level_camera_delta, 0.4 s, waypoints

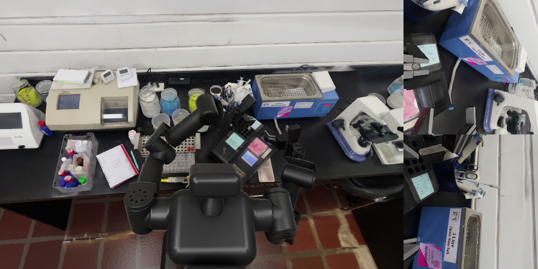R 377 942 632, -25 27 93, 96 -1 26, 107. L 261 912 654, 69 61 39, 49 0 -87, 11. Camera 1131, 2 85 53, 100 -2 0

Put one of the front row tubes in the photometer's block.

L513499503500500501489
